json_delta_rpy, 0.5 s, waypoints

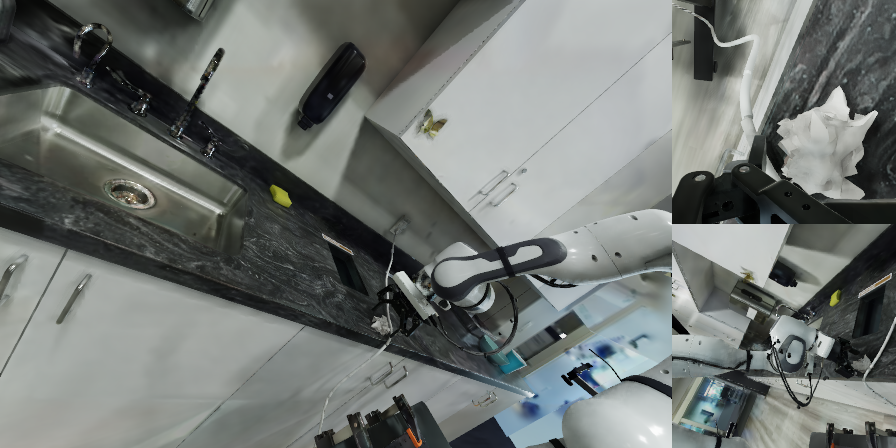R 400 -135 19, 0 0 -100, 99 11 0, 88. Camera 171 612 362, 63 -73 -28, -43 -62 66

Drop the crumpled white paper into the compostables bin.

{"arm": {"position": {"x": -3.6, "y": -3.0, "z": -1.5}, "rotation": {"roll": -0.1, "pitch": 0.0, "yaw": -0.4}, "grip": 0.54}}
